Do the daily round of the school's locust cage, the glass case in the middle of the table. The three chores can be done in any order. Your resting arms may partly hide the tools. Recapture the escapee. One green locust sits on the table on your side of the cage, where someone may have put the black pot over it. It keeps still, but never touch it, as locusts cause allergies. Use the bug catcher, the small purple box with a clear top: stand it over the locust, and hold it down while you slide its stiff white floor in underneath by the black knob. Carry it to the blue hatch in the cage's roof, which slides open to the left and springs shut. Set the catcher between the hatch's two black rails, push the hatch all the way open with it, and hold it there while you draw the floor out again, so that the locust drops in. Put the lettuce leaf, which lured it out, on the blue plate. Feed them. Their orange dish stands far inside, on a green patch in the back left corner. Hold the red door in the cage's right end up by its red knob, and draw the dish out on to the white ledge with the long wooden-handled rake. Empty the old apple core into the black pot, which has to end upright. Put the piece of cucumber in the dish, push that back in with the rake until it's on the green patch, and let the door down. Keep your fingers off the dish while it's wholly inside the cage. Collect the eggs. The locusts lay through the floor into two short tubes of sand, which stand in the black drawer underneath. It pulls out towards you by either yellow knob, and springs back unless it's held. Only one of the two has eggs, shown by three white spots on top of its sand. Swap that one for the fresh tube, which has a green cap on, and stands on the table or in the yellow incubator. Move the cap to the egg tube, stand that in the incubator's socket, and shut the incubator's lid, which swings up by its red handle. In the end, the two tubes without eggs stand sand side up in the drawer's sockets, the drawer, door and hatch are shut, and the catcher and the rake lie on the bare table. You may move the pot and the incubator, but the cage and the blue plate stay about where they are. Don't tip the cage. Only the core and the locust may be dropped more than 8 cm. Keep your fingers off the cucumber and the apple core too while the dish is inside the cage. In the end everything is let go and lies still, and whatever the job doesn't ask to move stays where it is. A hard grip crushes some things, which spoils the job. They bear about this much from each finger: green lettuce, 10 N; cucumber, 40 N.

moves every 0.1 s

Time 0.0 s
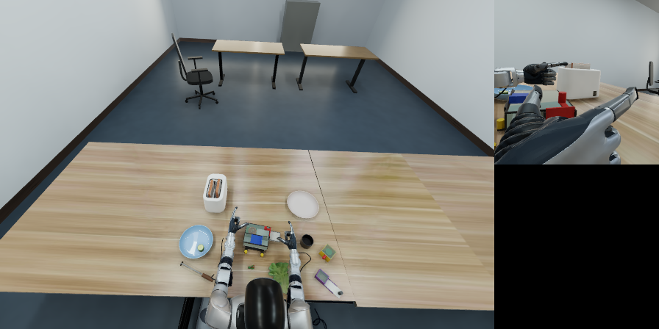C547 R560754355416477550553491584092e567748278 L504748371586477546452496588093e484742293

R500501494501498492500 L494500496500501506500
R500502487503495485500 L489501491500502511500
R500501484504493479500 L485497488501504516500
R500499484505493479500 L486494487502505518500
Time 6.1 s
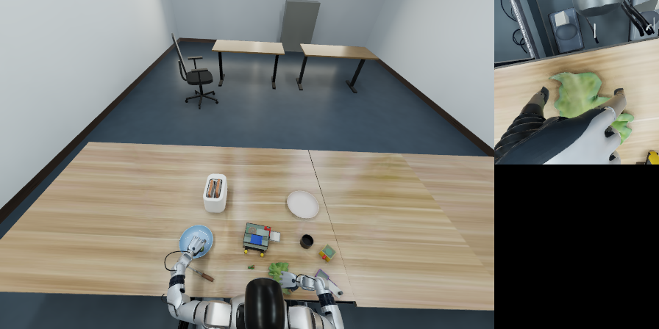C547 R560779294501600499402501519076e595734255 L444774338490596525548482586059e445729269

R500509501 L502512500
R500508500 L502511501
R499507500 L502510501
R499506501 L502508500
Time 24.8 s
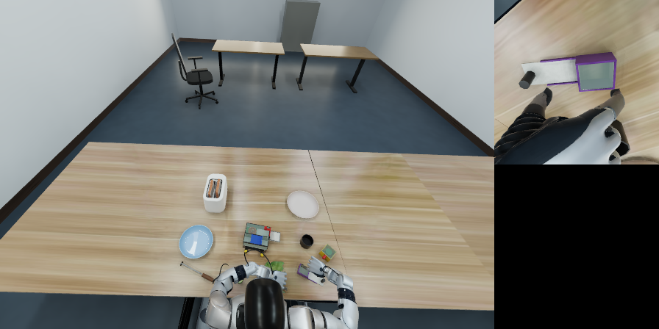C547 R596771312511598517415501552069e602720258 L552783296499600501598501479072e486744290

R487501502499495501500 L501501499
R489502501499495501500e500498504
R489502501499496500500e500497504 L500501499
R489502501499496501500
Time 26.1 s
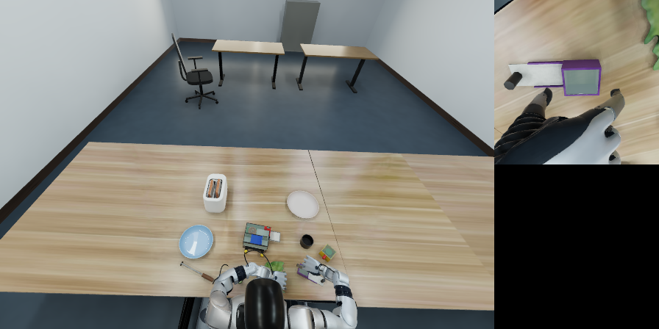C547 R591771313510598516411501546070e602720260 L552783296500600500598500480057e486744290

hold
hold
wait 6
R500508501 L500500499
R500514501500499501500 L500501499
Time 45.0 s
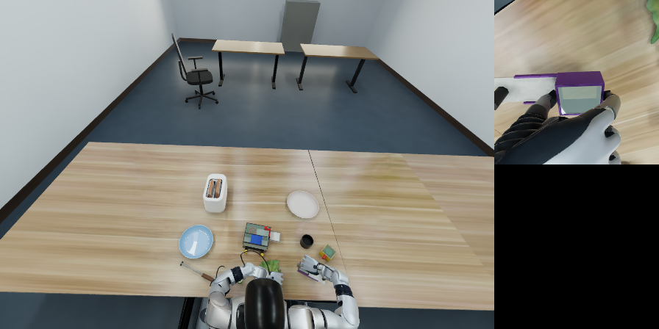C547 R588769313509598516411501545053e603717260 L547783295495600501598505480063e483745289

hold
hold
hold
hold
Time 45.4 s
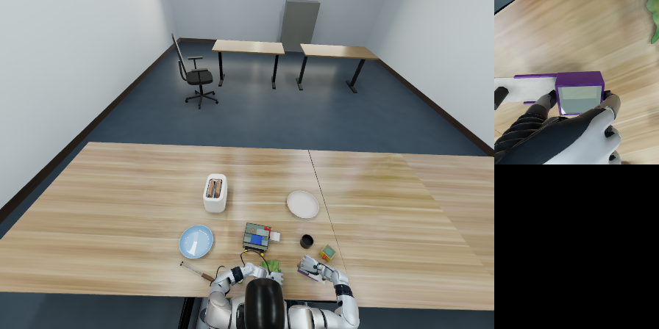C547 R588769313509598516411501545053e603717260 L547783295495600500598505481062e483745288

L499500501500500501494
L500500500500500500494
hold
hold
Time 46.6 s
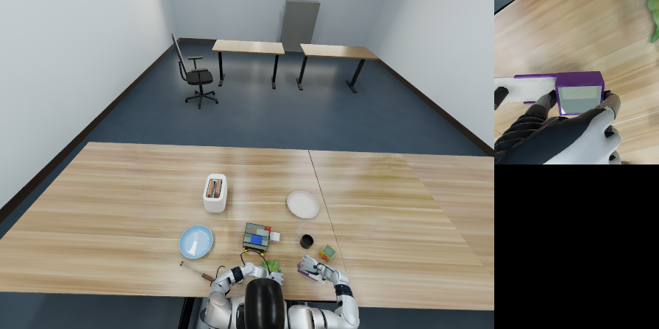C547 R588769313509598516411501545053e603717260 L548783295495600500598504480052e483745288

hold
hold
hold
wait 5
L500500500500500500510
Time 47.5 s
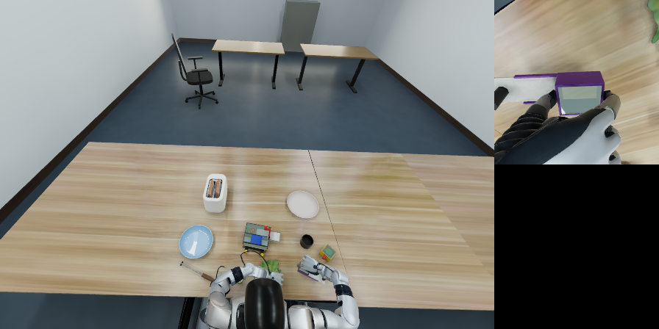C547 R588769313509598516411501545053e603717260 L547783295495600500598505480051e483745288

L500500500500500500510
L500500500500500501505
hold
hold
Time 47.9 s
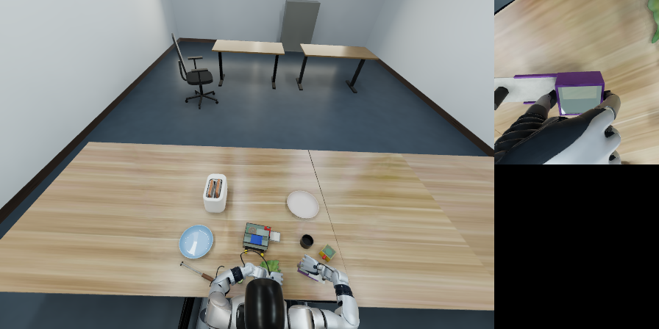C547 R588769313509598516411501545053e603717260 L547783295495600501598505480053e482745288

hold
L500501499499500500496
hold
L501500500
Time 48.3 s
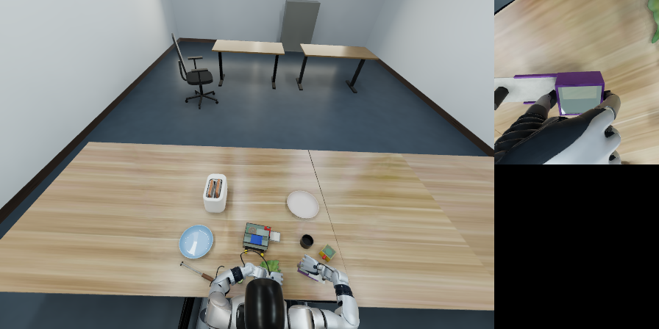C547 R588769313509598516411501545053e603717260 L547783295495600501598505480053e482745288

L500501500
hold
hold
L500501500500500501495
L500501500500500501495
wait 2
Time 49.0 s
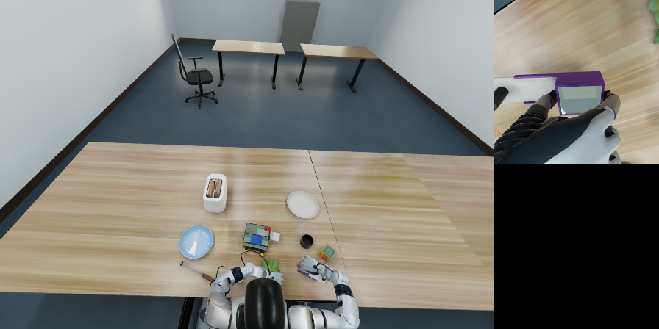C547 R588769313509598516411501545053e603717260 L547783295495600500598505481049e483745288

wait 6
L499500500500500500511
L499500500500500501511
L499500500500500501496
hold
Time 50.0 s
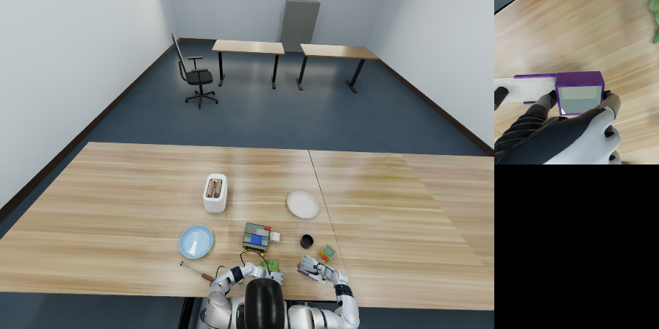C547 R588769313509598516411501545053e603717260 L547783295495600500598505481052e483745289

hold
hold
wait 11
L500500500500500500510
L500500500500500500510
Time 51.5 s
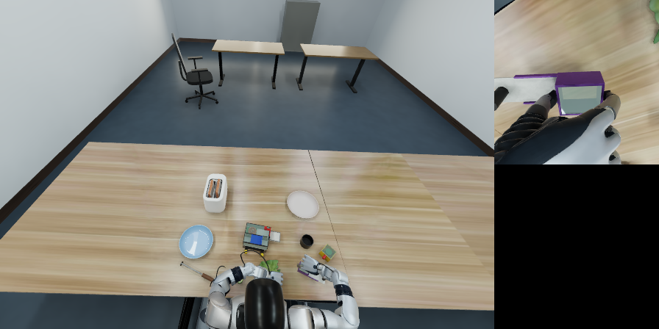C547 R588769313509598516411501545053e603717260 L547783295494600500598506481052e483745289

L501500500500500499505
hold
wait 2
L501501499500500500495
L501501499500500500495
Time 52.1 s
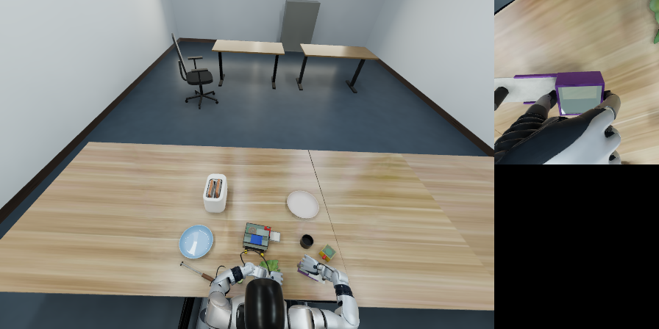C547 R588769313509598516411501545053e603717260 L547783296494600500598506481053e483745289

hold
hold
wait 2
L501500499500500499494
L501500499500500499494
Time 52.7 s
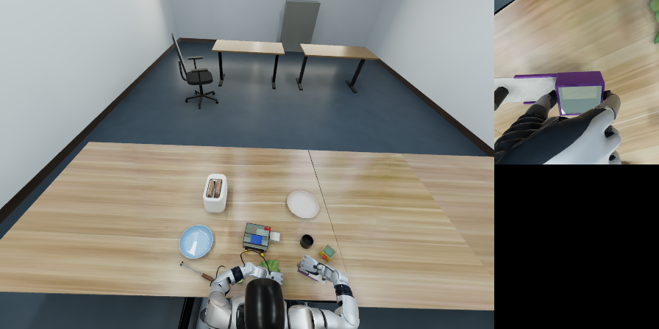C547 R588769313509598516411501545053e603717260 L547783295495600500598505481049e483745289

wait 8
L501499500
L501498500
L501497500
L501496500
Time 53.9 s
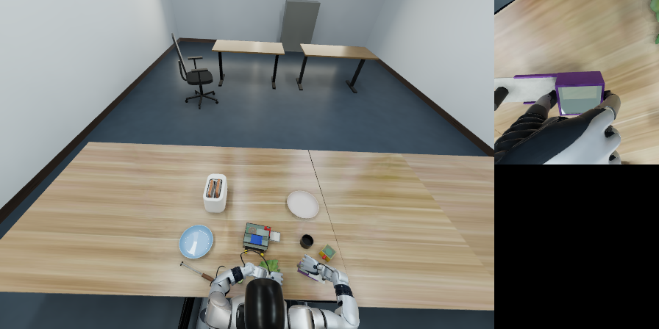C547 R588769313509598516411501545053e603717260 L547783295494600501598506481048e483745289

L501495500
L502494500
L503491500
L504490500
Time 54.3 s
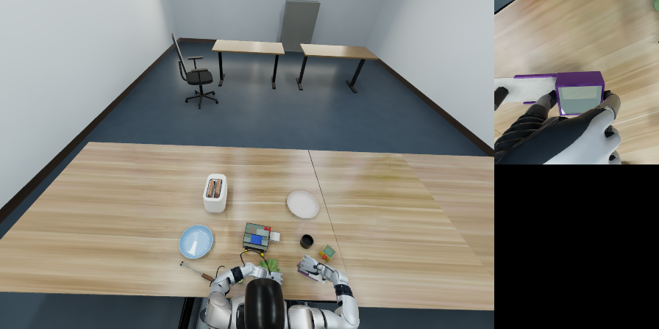C547 R588769313509598516411501545053e603717260 L546783296491600501598509481048e483745289

L505487499
L507484500500501497500
L507486499500501496500
L506489500500501496500
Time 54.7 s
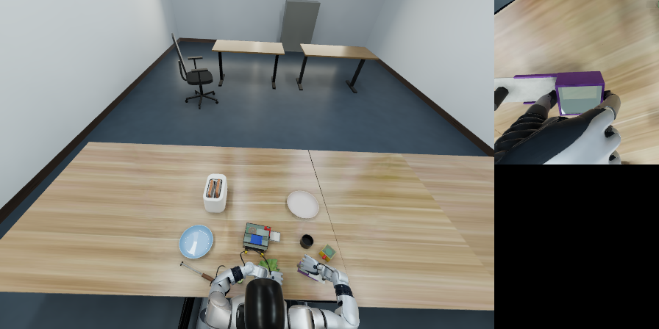C547 R588769313509598516411501545053e603717260 L546781295491600502598509481048e483745289

L506491500499501496500
L506493500499500497500
L506494500499500497500
L506494500500500497500
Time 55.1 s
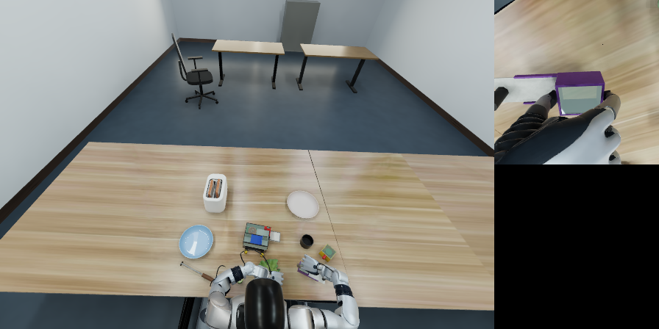C547 R588769313509598516411501545053e603717260 L547780295491600501598509481048e483745289

L504495500500500497500
L504496500
L503497500
hold
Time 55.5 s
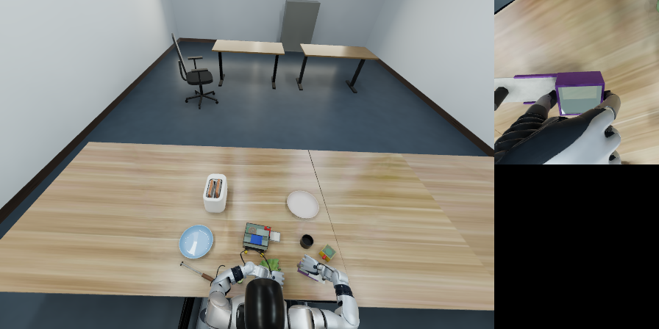C547 R588769313509598516411501545053e603717260 L548779295494600501598506481048e483745289

hold
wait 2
L499495500
L499490500
L494481500500498500500
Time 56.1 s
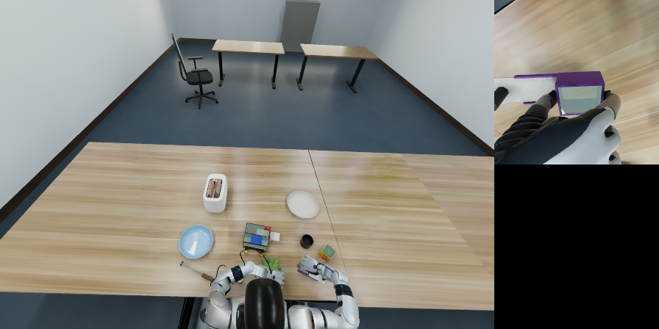C547 R588769313509598516411501545053e603717260 L548777295494600501598506481048e482745289

L489476501500496501500
L477477504500489501500
L468482505500484500500
L473490505500487501500
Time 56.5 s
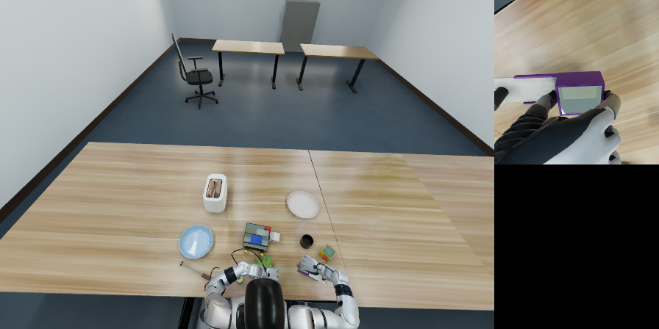C547 R588769313509598516411501545053e603717260 L539770297493600500600507494048e476746286

L473492507501486500500
L468497508501484501500
L469500507501485501500
L470499508502486501500
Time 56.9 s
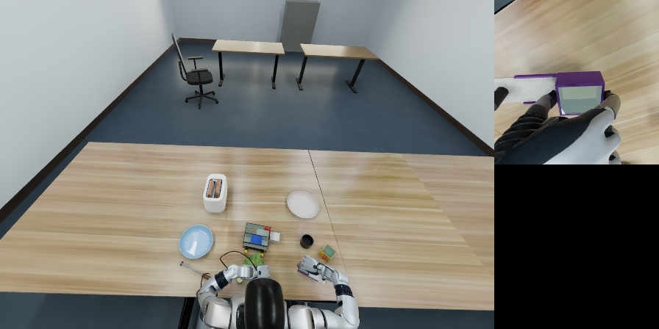C547 R588769313509598516411501545053e603717260 L530769299493600499599507511048e467746280

L466499510502484502500
L468501509501485502500
L469499510502485501500
L466500511502483501500
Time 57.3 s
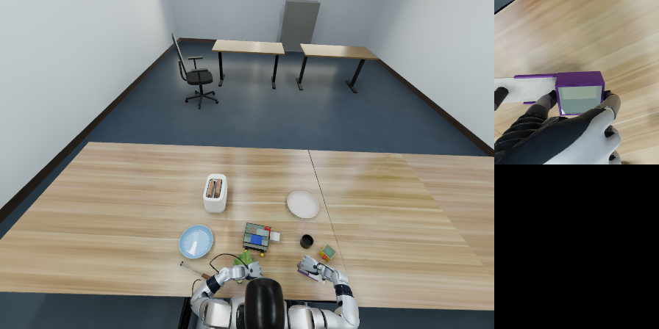C547 R588769313509598516411501545053e603717260 L519769303492600498595508529048e460745274

L469500510501485501500
L470499512502485501500
L466499513501483501500
L469501510500485502500
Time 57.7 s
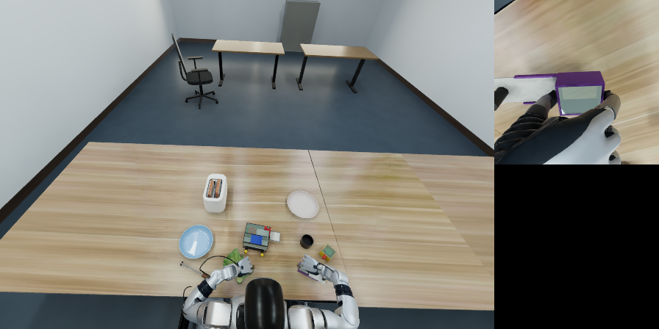C547 R588769313509598516411501545053e603717260 L508769307491600498588509547048e455742267

L469500513501485502500
L466500515501484501500
L467501513500485502500
L467501515500484502500
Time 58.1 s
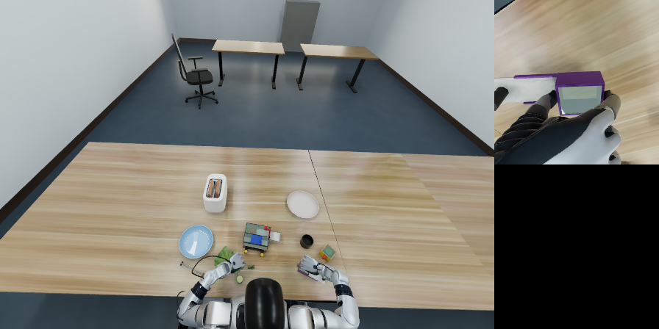C547 R588769313509598516411501545053e603717260 L498768312491600498578509562047e451739264

L465501518500483502500
L466502516500484502500
L466502517500484502500
L464502519500483502500
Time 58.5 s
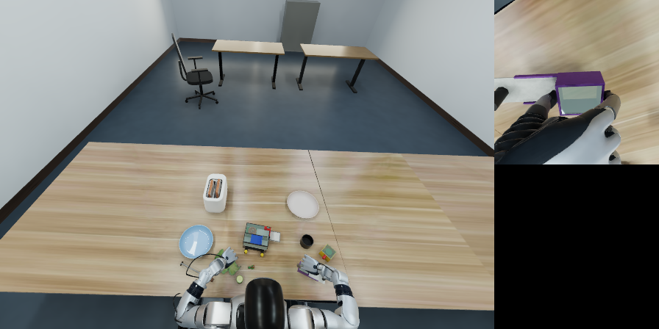C547 R588769313509598516411501545053e603717260 L488768318491600497566508575047e450738263

L465502518500484502500
L465501520500483502500
L464500523500483503500
L465500522500484503500
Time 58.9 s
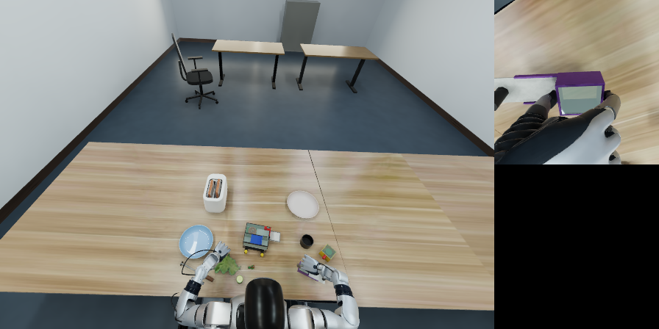C547 R588769313509598516411501545053e603717260 L478768326491600496551508586047e449737265

R485499500 L464501522499483503500
R471498500 L462501523499482503500
R463496502 L464500523499483503500
R460494503 L464501521499484503500
